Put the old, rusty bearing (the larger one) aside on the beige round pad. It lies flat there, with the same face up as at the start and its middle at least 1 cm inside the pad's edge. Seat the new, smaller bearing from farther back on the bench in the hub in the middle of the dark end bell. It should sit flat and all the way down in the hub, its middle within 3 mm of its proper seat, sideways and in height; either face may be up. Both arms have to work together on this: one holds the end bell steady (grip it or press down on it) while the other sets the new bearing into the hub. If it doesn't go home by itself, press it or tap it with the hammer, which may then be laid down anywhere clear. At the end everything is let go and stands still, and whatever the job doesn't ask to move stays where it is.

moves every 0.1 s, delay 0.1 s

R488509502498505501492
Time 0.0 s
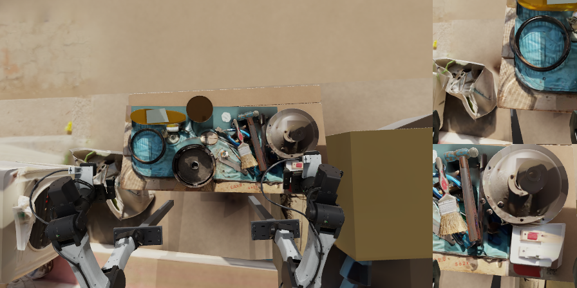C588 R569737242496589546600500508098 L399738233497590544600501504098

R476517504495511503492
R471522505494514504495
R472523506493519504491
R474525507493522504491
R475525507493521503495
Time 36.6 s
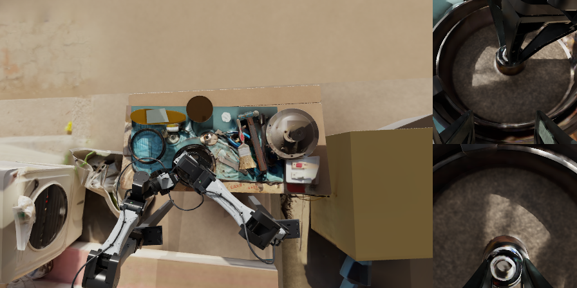C588 R475802242476595519563500578024 L458796234570558540548503412046

R501502501500500500514 L496511492495500503500
R501502501500500500512 L496511492495500503500
R501502500500500500510 L496511492495500503500
R502502499 L496511492495500503500
R502502499 L496510493495500503500
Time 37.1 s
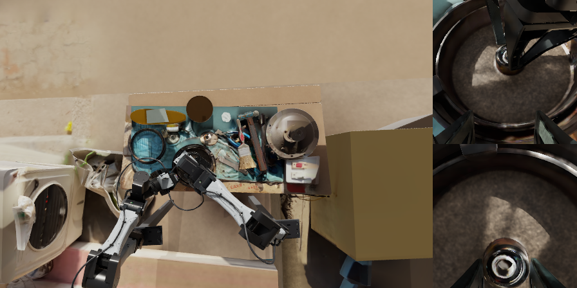C588 R475802242475595519563500578035 L458797234570558540548503412046

R502502499 L496511493495500503500
R501498499 L496511493495500503500
R500493499 L496510493495500503500
R499489498 L496510492495500503500
R499485499 L496511492495500503500
R498485500500500500476 L497510493495500503500
R497486502501500500476 L496510493495500503500
R495486503501500502487 L496510493495500503500
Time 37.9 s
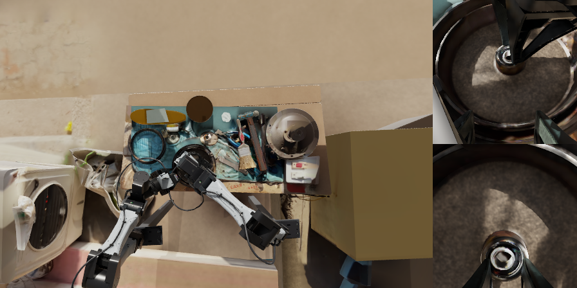C588 R476802241478596518563500578011 L458797234570558540548503412046

R494486503 L496510493495500503500
R493486504502500503500 L497510493495500503500
R493486504502500503500 L496510493495500503500
R493491504502500502500 L496510493495500503500
R496498502 L496510493495500503500
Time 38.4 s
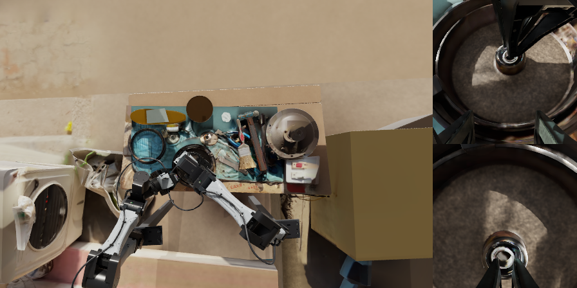C588 R475801242477596518563500578011 L458797234570558540548503412046

R498504500 L497510492495500503500
R499508499 L497510493495500503500
R499509499 L496510493495500503500
R499512499 L496510493495500503500
R501515498 L496510493495500503500
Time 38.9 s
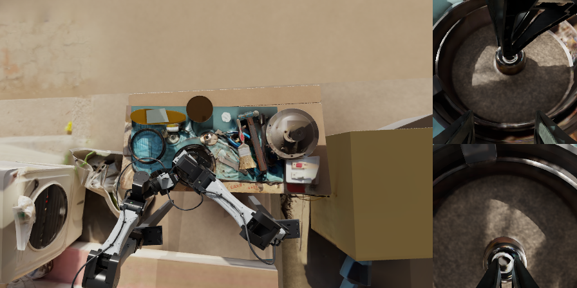C588 R474800243475595519563500578011 L458797234570558540548503412046

R501516497 L496510493495500503500
R501515497 L496510493495500503500
R501513497 L496510493495500503500
R501513497 L497510493495500503500
R502513497 L497510493495500503500
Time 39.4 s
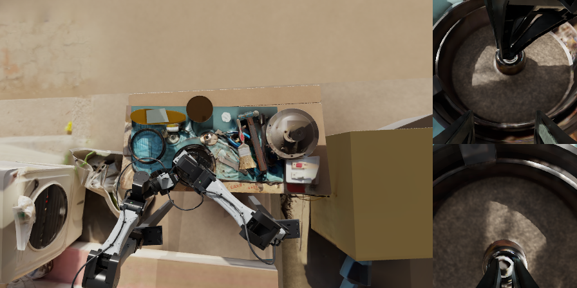C588 R474800243475595520563500578011 L458797234570558540548503412046

R502513497 L496510493495500503500
R502511497 L496510493495500503500
R501508498 L496510493495500503500
R501505499 L496510493495500503500
R501505499 L496510493495500503500
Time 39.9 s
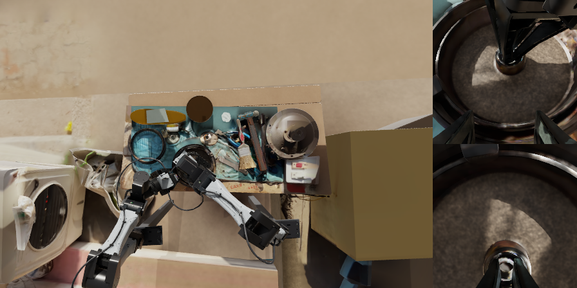C588 R474802242475595520563500578011 L458797234570558540548503412046

R501505499 L497510493495500503500
R502505499 L497510493495500503500
R502505498 L496510493495500503500
R502505499 L496510493495500503500
R502492498 L496510493495500503500
R502480498 L497510493495500503500
R507467496499500499511 L496497492495500503500
R510454496500499500511 L495483492495500503500
R519445493501500502535 L487472488496500503500
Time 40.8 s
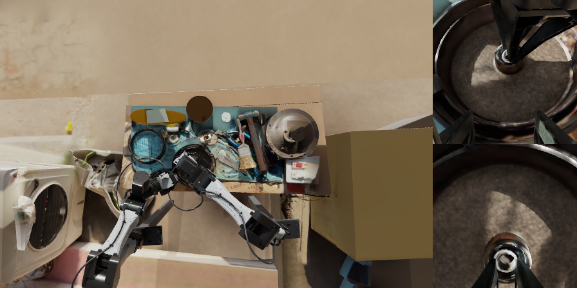C588 R476801240479596517563500578021 L457797233569561538548500413046

R527435491503500504529 L481463488
R522443494503500504515 L487464496503501499500
R516460496502499503500 L496469503506502497500
R510480498 L504477505506504496500
R506487499 L506477508507504495500
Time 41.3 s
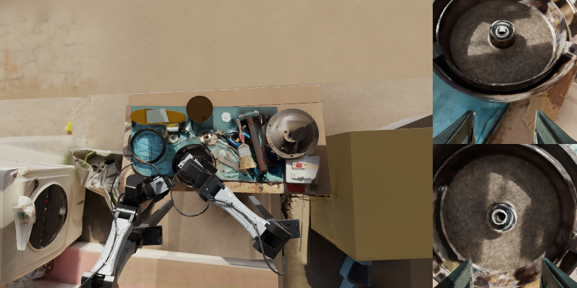C588 R481788238477595519563500577050 L451793227565568535551496414046

R504486500 L507475512509503495500
R503486501 L507474514510503495500
R502486502502499502500 L506476513510503495500
R500485502502499503500 L505481511508502496500
R498486502503499503500 L503488507506501497500
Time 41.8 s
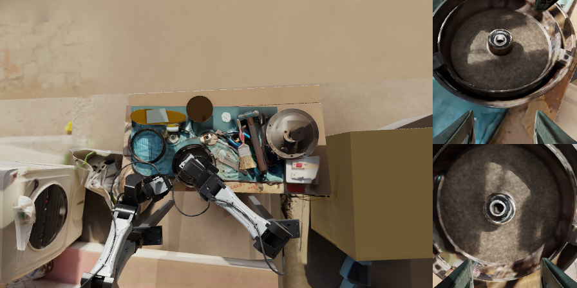C588 R483787237478596517562500578050 L452789229568564536548498413046

R498490502502500503500 L502494504503500499500
R498495502 L500498502
R498498502
R498500502
R498500502
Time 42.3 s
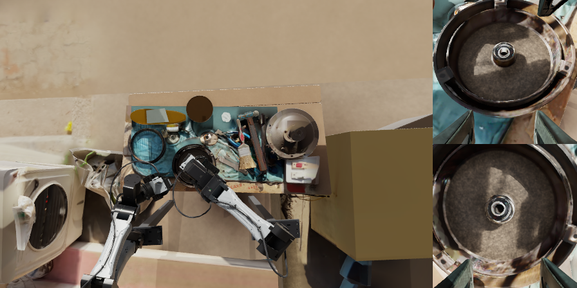C588 R483785238476595518562501579050 L453787230569562537548500412046

hold
hold
hold
hold
hold
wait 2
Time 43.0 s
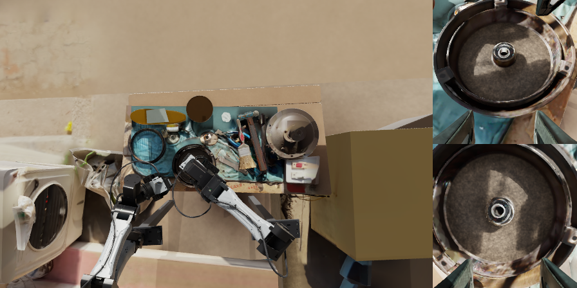C588 R482785238475595519562501579050 L453787230569562537548500412046

hold
hold
hold
hold
hold
hold
